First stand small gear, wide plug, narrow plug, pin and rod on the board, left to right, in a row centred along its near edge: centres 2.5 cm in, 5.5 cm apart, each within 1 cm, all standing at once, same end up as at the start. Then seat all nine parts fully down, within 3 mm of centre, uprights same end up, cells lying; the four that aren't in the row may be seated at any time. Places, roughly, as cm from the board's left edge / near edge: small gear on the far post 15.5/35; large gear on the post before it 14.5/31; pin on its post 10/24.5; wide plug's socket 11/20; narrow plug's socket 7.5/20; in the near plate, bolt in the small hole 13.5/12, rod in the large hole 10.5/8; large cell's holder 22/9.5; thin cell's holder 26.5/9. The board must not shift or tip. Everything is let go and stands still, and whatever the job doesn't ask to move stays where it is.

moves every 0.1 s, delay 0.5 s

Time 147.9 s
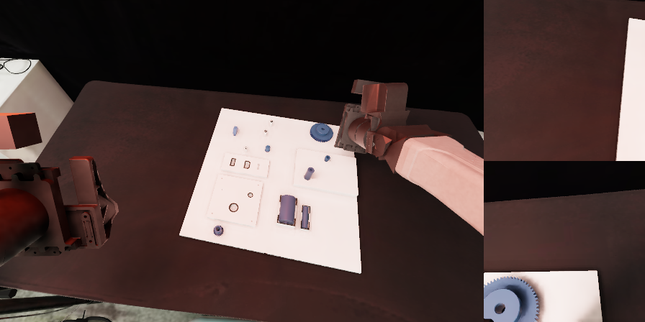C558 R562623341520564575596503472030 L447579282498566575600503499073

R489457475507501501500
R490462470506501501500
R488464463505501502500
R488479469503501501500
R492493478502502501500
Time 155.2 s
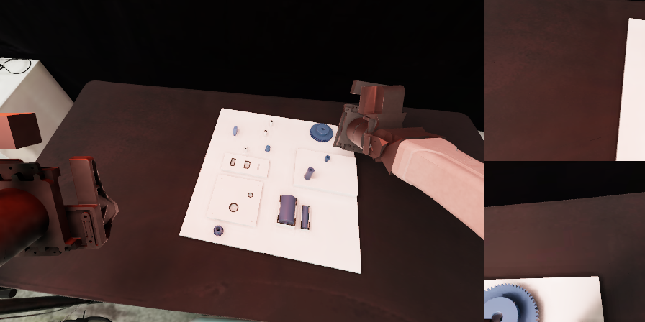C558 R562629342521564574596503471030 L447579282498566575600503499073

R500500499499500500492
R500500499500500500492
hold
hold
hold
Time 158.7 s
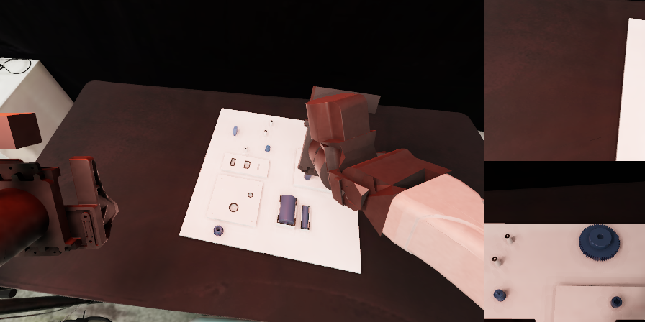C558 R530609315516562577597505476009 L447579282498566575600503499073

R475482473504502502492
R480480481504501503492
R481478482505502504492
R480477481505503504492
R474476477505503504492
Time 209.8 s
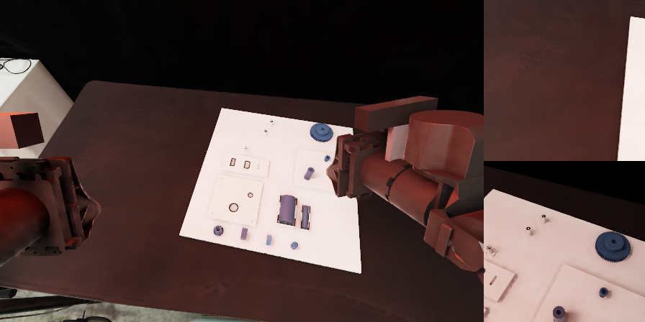C558 R543602304485557580599502517039 L447579282498566575600504499025

R499525496495499499500
R498522497495500499500
R498522497495500499500
R497522496495500500500
R497522496495500500500
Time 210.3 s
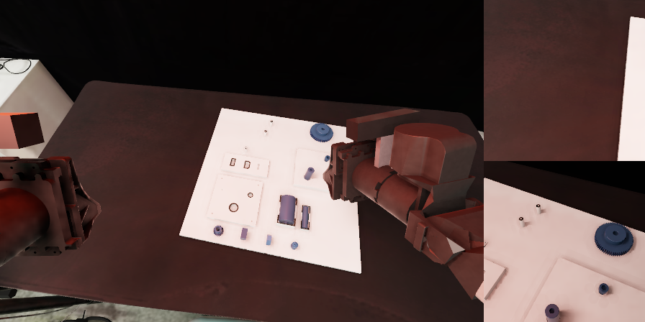C558 R543610304485559579598503517039 L447579282498566575600504499025

R496522496496500500500
R496519497496500500500
R497517496496500499500
R497514497496500499500
R498513498497500499500
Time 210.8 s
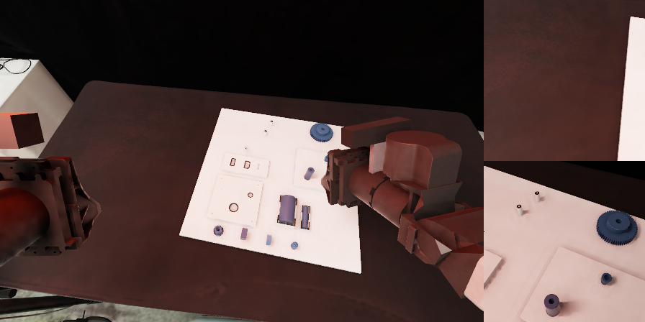C558 R543614303485561578598503517039 L447579282498566575600504499025

R498513498497500500500
R499513498497500500500
R499513498497500500500
R499512498497500499500
R499512498497500500500
R499511499497500500500
R499511499497500500500
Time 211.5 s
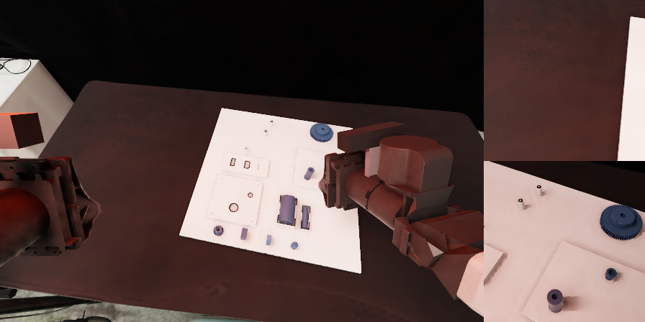C558 R542615302485561578598503517039 L447579282498566575600504499025

R498511499497500499500
R499511499497500500500
R499511499497500500500
R499511499497500500500
R498511499497500500500
R498511499497500500500
R499510499
R499508499
R499507499
R499507499
R499507499
R499507499
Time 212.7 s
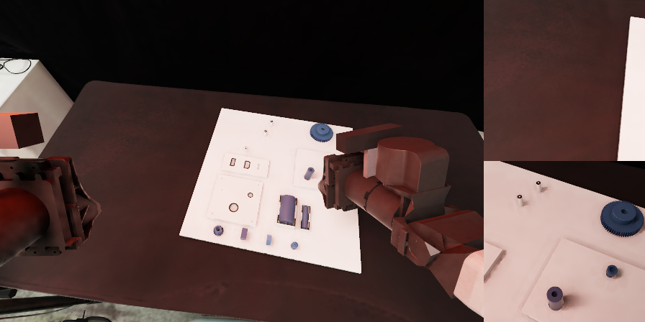C558 R542616302485562577598503517039 L447579282498566575600504499025

R499507499
R499507499
R499505499
R499502499
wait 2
R494491514501499500500
R489481528503498500500
R484476541504498500500
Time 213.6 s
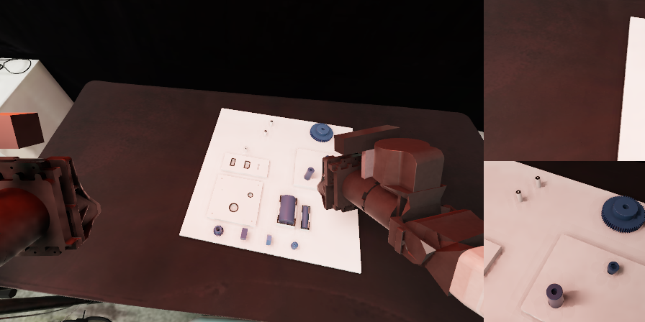C558 R542618302485563576598503517039 L447579282498566575600504499025

R481471547506497500500
R484483538506498500500
R488496527505500501500
R494509512502501500500
R498511506501501500500
R500510502500501500500
R501512498
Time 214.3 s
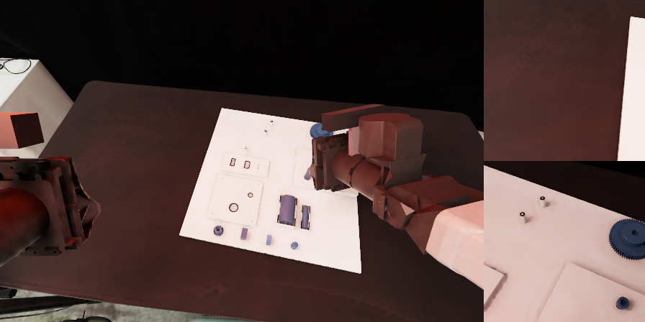C558 R537615314483563576598503519039 L447579282498566575600504499025

R502516495
R502516495497501499500
R501513497
R501511499
R501511499
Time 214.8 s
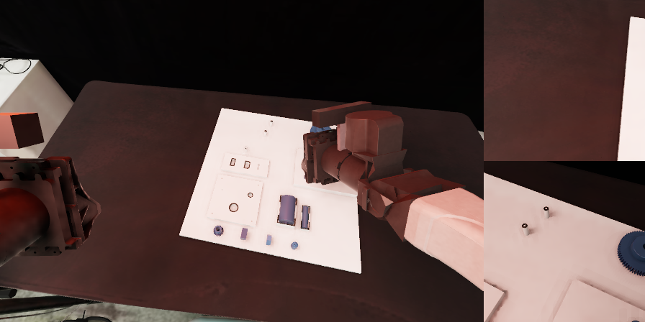C558 R536619316483562577598503519039 L447579282498566575600504499025

R501512500
R501510500
R501507500
R501504500
R500502500
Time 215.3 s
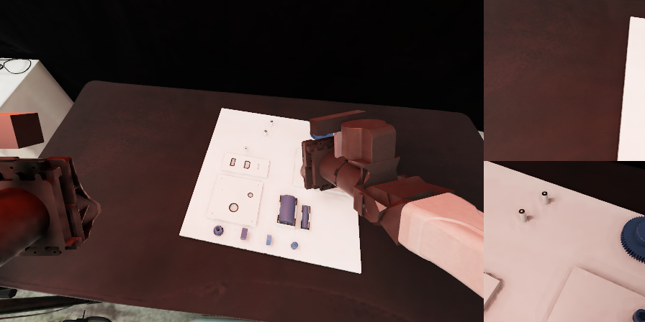C558 R536624315483563576598504519039 L447579282498566575600504499025

R501502500
R501502500
R500502500
R500502500
R500502500
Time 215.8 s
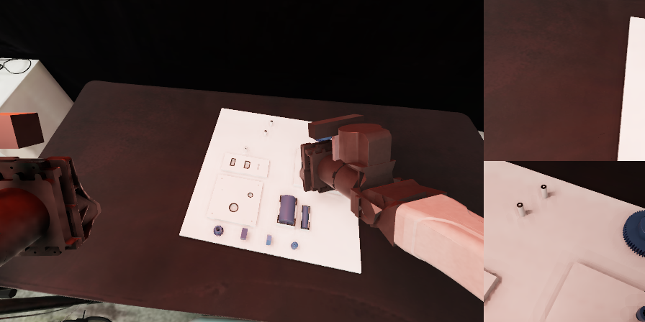C558 R536626315483564575598504519039 L447579282498566575600504499025

R500502500
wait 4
R500500500500501500462
R500500500500501500462
R500500499500501500476
R500500500500500500488
R500500500500500500488
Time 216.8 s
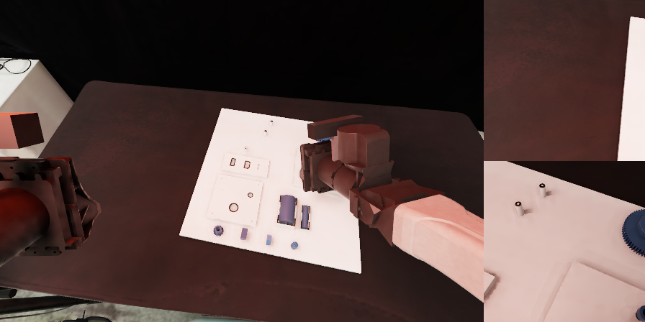C558 R536626315484564575598503518039 L447579282498566575600504499025

R500500499500500500488
hold
hold
hold
hold
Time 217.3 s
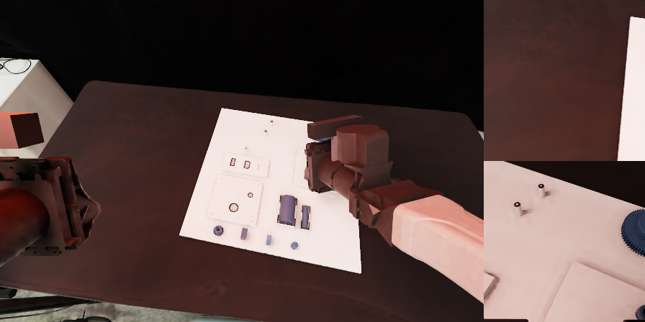C558 R536626315485564576598503517013 L447579282498566575600504499025

R501491501502500500490
R501482502504500501490
R500474502505500501490
R500467503507500501490
R499444504509500502490
R498422506511500503490
R498428508511500503490
R498435497512500503490
R500448482509499502490
R502458467506499501490
R502470472504499501490
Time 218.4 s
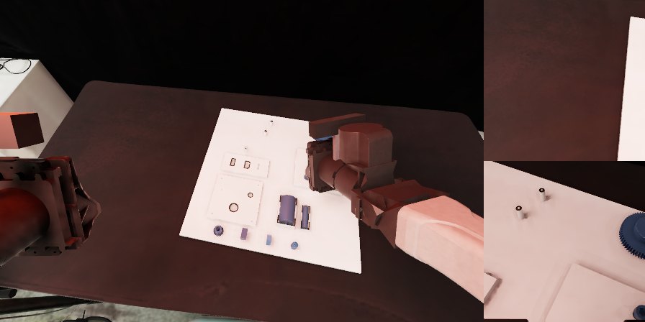C558 R536622313485564576598503517013 L447579282498566575600504499025

R502477471505500501490
R501482466505500502490
R501483458505500502490
R500478473507500502490
R501479474507500502490
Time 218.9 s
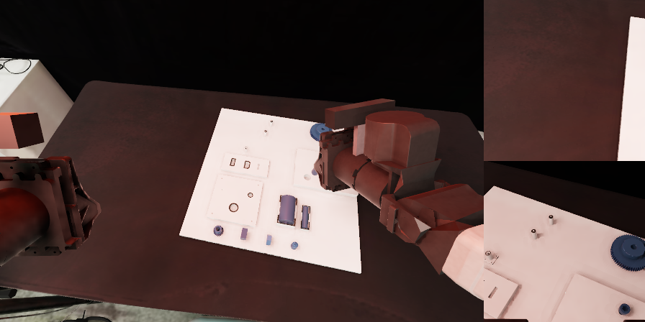C558 R536607307483558580598503518013 L447579282498566575600504499025

R502485470505500502490
R503490460503500502490
R501488469504500502490
R501493469503500501490
R502500467501500501490
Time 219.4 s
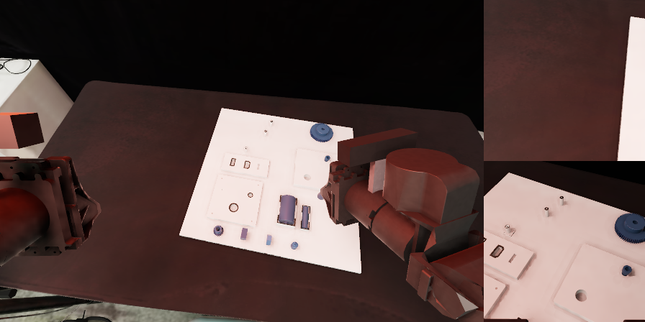C558 R536606293482556581598504519013 L447579282498566575600504499025

R502501472
R502509484499501500490
R502515494498502500490
R502520497497502499490
R501520499497501499490
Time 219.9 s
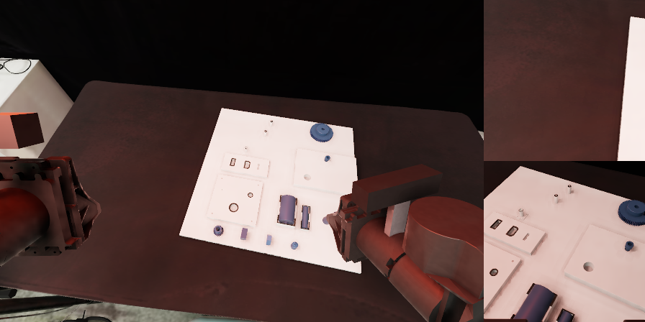C558 R537607278480555581598504521013 L447579282498566575600504499025

R501517499498501499490
R500510500
R500507500499501500490
R500505500
R501505500499501500490
